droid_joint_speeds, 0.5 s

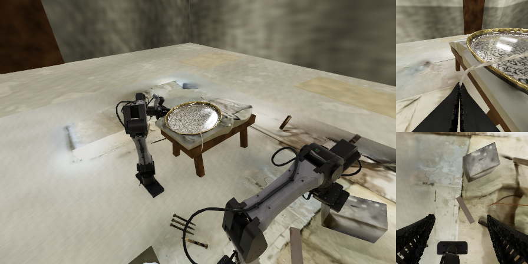R joints -14 76 99 -84 -5 -13, 272 -360 322, 49 -2 -87, -1 -100 2, 94. L joints 60 83 64 -33 76 56, 296 497 276, 91 -37 -18, -39 -92 -9, 3. Camera -287 -409 847, 55 62 -56, 74 -67 0

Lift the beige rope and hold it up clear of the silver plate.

[0.00, 0.00, 0.00, 0.00, 0.00, 0.00, 0.00, 0.00, 0.00, -0.02, 0.04, 0.01, -0.02, 1.00]
